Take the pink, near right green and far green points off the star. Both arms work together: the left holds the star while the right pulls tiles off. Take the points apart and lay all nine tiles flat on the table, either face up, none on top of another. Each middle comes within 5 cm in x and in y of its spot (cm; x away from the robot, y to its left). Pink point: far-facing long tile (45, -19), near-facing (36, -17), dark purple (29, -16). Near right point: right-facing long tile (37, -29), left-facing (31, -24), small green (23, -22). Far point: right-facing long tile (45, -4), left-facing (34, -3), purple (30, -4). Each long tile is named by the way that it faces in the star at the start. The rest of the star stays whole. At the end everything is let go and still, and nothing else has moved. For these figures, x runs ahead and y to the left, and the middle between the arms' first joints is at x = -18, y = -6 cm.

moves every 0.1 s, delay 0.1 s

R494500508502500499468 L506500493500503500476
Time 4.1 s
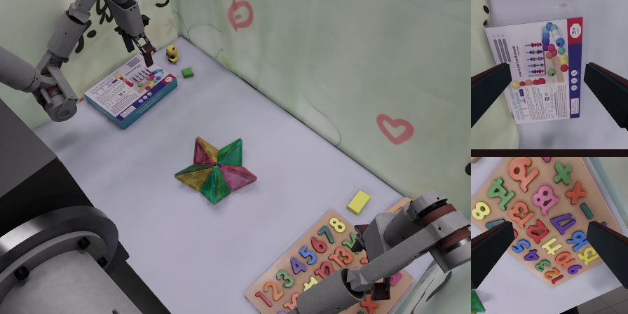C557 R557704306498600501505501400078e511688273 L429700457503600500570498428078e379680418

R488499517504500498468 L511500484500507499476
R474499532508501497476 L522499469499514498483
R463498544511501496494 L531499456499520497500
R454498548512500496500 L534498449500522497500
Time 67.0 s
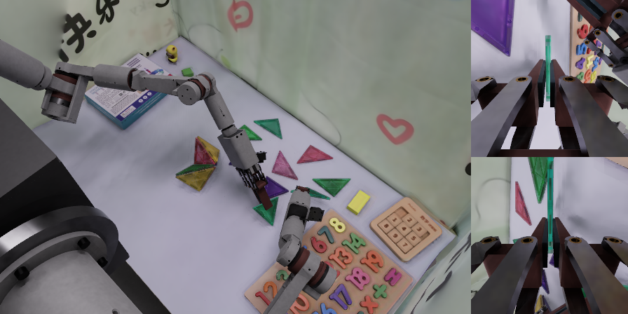C557 R535718360523568570478573435005e475697234 L514717350543569441540428444004e394675416

L501499497
hold
hold
R500500500500501500537 L500500500500500500540
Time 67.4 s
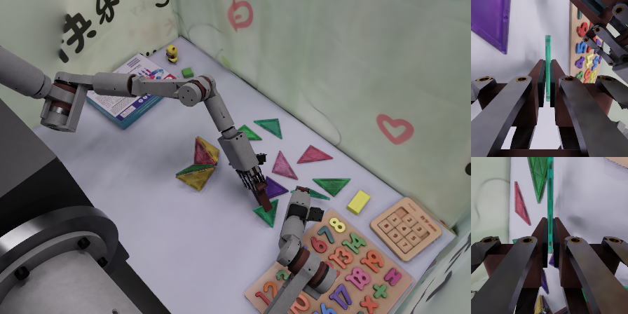C557 R535718360523568569478573435005e475697234 L514718349543568441540427444004e394678412

R500500500500501500537 L500500500500500500540
R500500500500500501528 L500500500500500500533
R500500500500500500510 L500500500500500500513
hold
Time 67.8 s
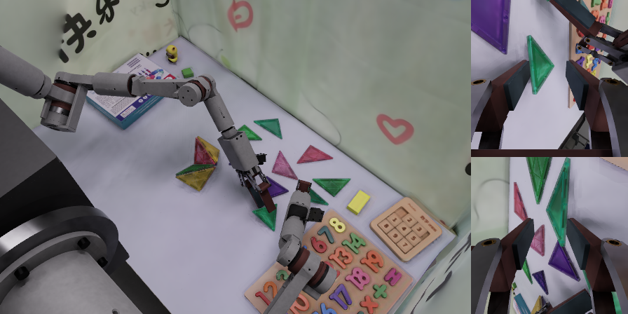C557 R536718360523568569478573435039e475697234 L514718349543568441540427444043e394678412

hold
hold
hold
R500499498 L498499503
R499499496 L497498505
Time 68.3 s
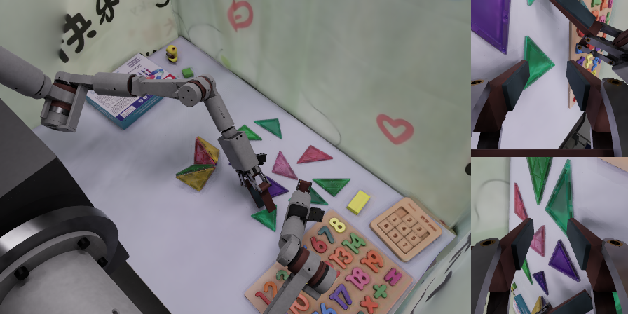C557 R536718360523568569478573435039e475697234 L514718349543568441540427444044e394678412

R497494492 L494489508e495505494
R496488489 L491480511e495506494
R499476495 L483471509
R502467501 L475466506
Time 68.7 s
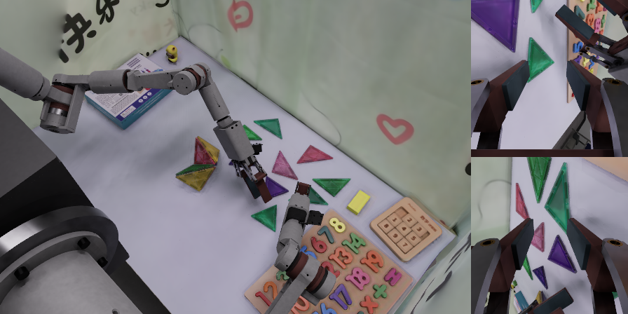C557 R534715356523569569478572435039e475697234 L510711353543569441540427444044e391679411

R507463512 L465469506
R509465520 L458472504e473510502
R508472519 L467481503e480510496
R506481514 L479488501
